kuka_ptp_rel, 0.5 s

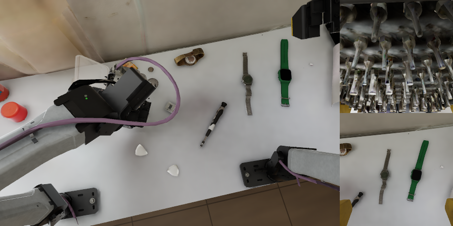R joints -14 77 97 -84 -6 -12, 271 -359 302, 46 -1 -89, -2 -100 0, 94. L joints -54 84 61 -50 -24 -28, 233 97 122, 48 2 -88, -34 -92 -20, 92. Camera 7 2 689, 30 -5 -95, -16 -99 0

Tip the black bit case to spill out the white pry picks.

L: PTP_REL {A1 18.77, A2 13.13, A3 10.59, A4 -17.36, A5 14.70, A6 6.84}
L: GRIP(59.7)
